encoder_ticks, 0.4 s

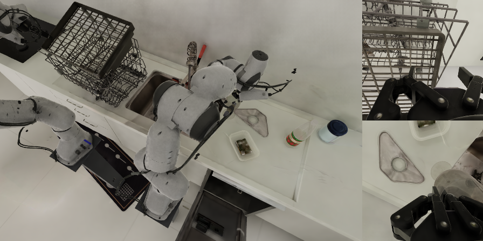R joints -13 11 -3 -114 3 129 -50, 586 -464 460, 7 1 -100, -52 86 -3, 10. L joints 3 -37 42 -136 6 130 41, 352 653 638, 49 2 -87, 0 100 2, 89. Camera -160 -481 1370, 45 24 -86, 47 -88 0
1898,2171,2016,746,2084,3514,1478,10,2086,1622,2531,500,2118,3523,2510,89

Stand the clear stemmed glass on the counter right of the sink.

1891,2237,2015,750,2091,3577,1468,0,2086,1622,2531,500,2118,3523,2510,89
